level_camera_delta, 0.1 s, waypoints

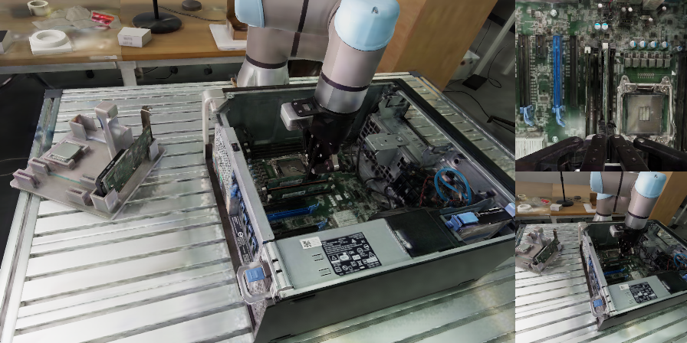R 160 436 427, 0 100 2, -29 -2 96, 2. Camera 506, 8 72 69, 99 -12 0

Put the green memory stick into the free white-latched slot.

R500501500500500500499
